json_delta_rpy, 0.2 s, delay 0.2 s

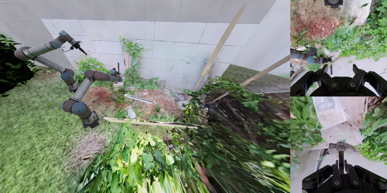R 745 282 130, 59 57 -57, -66 75 7, 24. L 379 428 540, 47 -2 -88, 2 100 -1, 88. Camera 137 -1172 998, 47 52 -71, 74 -67 0

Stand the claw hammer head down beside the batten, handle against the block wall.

{"right": {"position": {"x": 1.2, "y": 1.0, "z": -3.9}, "rotation": {"roll": 0.0, "pitch": 0.1, "yaw": -0.2}, "grip": 0.00}}
